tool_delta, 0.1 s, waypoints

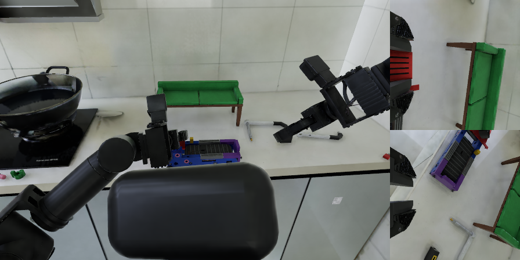R 252 394 570, -36 77 52, 82 0 58, 22. L -82 469 668, 2 50 87, 99 -13 5, 44. Camera 562, 0 55 83, 100 0 0

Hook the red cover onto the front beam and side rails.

R500500500500500500501 L494501501500500501456
